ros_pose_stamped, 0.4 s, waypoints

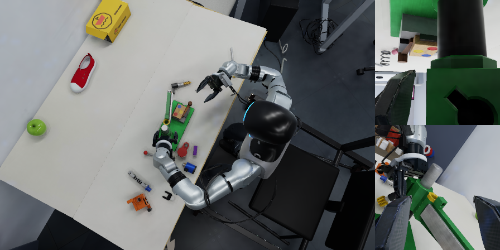R 268 -63 221, 23 97 12, 80 -26 54, 48. L 337 116 111, 30 -68 -67, 91 41 -1, 66. Camera 156 274 1159, 11 -21 -97, -88 -47 0
right_pose: {position: {x: 0.2682, y: -0.0631, z: 0.2214}, orientation: {x: -0.384, y: -0.543, z: -0.693, w: 0.279}}
right_gripper: {position: 0.0475}
left_pose: {position: {x: 0.3374, y: 0.1159, z: 0.1111}, orientation: {x: 0.495, y: 0.769, z: -0.223, w: 0.336}}
left_gripper: {position: 0.0656}

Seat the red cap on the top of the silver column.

right_pose: {position: {x: 0.2645, y: -0.0377, z: 0.2110}, orientation: {x: -0.446, y: -0.582, z: -0.623, w: 0.271}}
right_gripper: {position: 0.0358}
left_pose: {position: {x: 0.3349, y: 0.1317, z: 0.1683}, orientation: {x: 0.437, y: 0.787, z: -0.249, w: 0.358}}
left_gripper: {position: 0.0662}
